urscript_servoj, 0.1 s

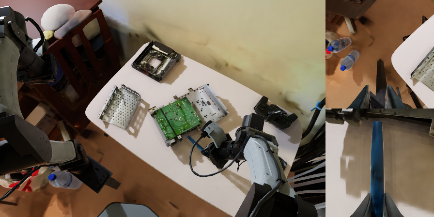R joints 12 102 60 -49 -33 -62, 270 -93 50, -12 54 -83, 94 -20 -26, 13. L joints 51 76 77 -81 1 3, 155 431 211, 13 14 -98, 74 -68 0, 18. Camera 34 -71 789, 36 23 -90, 54 -84 0
servoj([0.2137, 1.7855, 1.0515, -0.8468, -0.5809, -1.0879]) # right
rq_move(222) # right
servoj([0.8918, 1.3183, 1.3464, -1.4128, 0.0123, 0.0571]) # left
rq_move(207) # left

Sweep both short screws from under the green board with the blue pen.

servoj([0.2279, 1.7878, 1.0545, -0.8318, -0.5814, -1.0598]) # right
rq_move(255) # right
